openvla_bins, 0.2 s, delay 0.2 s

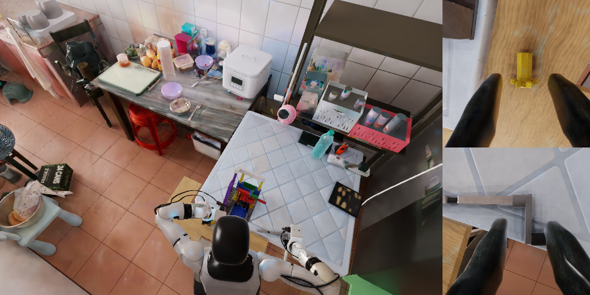R 317 438 1089, 4 9 99, 99 14 -6, 32. L -51 359 1143, 15 57 80, -18 82 -55, 43. Camera 1199, 2 -57 -82

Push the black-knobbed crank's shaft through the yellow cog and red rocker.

128 128 128 128 128 128 102 128 128 128 128 128 128 135
